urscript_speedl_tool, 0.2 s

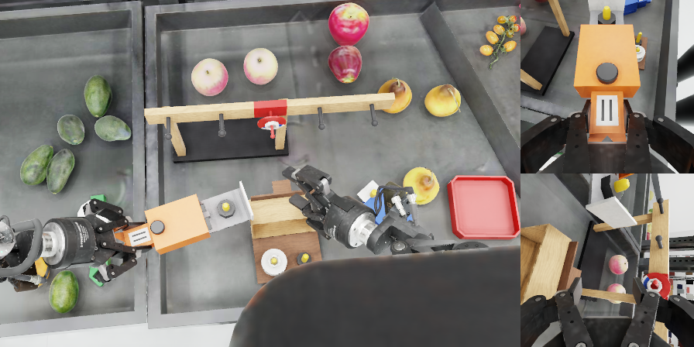R 56 858 274, -64 48 60, -21 -86 46, 66. L -208 851 177, 60 77 22, 33 0 -94, 39. Camera 1053, 0 94 33, 100 0 0

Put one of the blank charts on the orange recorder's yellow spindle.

speedl(in_tool([0.041, -0.095, -0.016, 0.24, 0.05, 0.66]), a=5) # right
rq_move(62) # right
speedl(in_tool([0.000, 0.000, 0.000, 0.00, 0.00, 0.00]), a=5) # left
rq_move(255) # left
